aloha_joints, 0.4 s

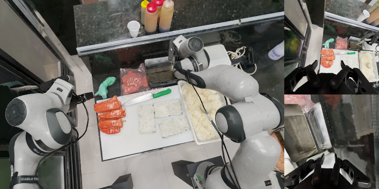R joints -7 32 5 -103 -17 157 -60, 756 -337 153, 40 -9 -91, 86 -31 40, 43. L joints 12 -25 -10 -135 -24 127 11, 504 256 402, 34 -24 -91, 0 -97 25, 89. Camera 216 50 1144, 31 -8 -95, -24 -97 0
[0.203, -0.445, -0.171, -2.351, -0.417, 2.218, 0.183, 1.00, -0.118, 0.559, 0.084, -1.792, -0.294, 2.749, -1.054, 0.48]

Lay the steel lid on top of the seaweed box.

[0.203, -0.445, -0.171, -2.351, -0.417, 2.218, 0.183, 0.99, -0.215, 0.562, 0.246, -1.825, -0.481, 2.832, -1.146, 0.48]
